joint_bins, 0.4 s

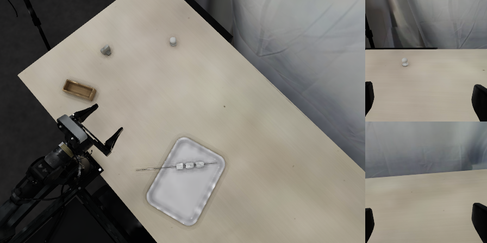R joints 2 0 -2 3 19 1, 180 -298 226, 98 4 -18, 3 -100 -7, 100. L joints 4 0 -1 0 14 4, 184 311 212, 98 10 -15, 8 -99 -8, 100. Camera 221 10 1023, 15 17 -97, 73 -68 0

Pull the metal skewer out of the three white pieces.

136 172 102 154 137 129 166 115 150 119 126 137 128 166
